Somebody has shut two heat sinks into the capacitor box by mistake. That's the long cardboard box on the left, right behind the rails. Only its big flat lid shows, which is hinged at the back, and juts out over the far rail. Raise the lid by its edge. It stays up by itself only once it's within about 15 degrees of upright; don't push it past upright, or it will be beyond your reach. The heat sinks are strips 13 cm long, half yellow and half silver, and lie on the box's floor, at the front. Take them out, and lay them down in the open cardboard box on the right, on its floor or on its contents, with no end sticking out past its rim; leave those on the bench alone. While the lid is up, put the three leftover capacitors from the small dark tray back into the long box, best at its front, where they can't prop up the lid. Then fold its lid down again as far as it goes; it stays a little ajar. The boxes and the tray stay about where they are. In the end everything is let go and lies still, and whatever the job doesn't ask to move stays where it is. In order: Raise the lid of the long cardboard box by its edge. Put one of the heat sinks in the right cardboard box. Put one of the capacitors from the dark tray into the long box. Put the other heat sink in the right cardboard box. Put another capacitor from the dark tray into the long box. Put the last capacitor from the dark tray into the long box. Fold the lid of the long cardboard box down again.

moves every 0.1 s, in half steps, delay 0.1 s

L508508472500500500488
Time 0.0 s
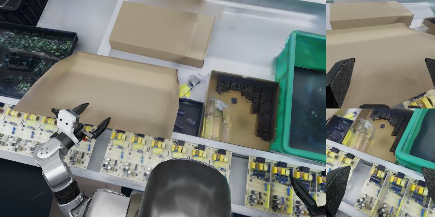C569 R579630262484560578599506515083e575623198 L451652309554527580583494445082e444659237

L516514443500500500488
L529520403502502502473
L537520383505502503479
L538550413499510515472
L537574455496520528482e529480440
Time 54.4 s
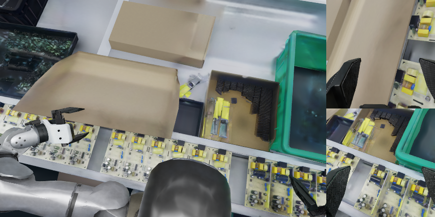C569 R579630262484560578599506515083e575623198 L440656301567558547511554417068e427607254

hold
hold
hold
hold
hold
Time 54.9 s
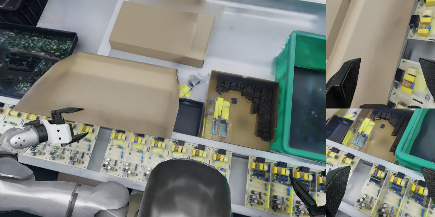C569 R579630262484560578599506515083e575623198 L440656301566558547511554417068e427607254

hold
hold
hold
hold
hold
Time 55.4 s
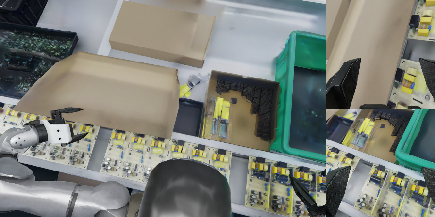C569 R579630262484560578599506515083e575623198 L440656301566558547511554417068e427607254

hold
hold
hold
hold
hold
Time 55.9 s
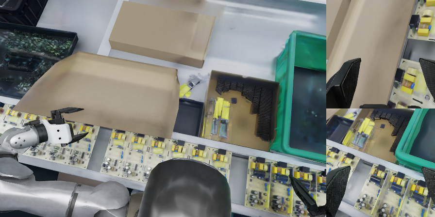C569 R579630262484560578599506515083e575623198 L440656301566558547511554417068e427607254

done
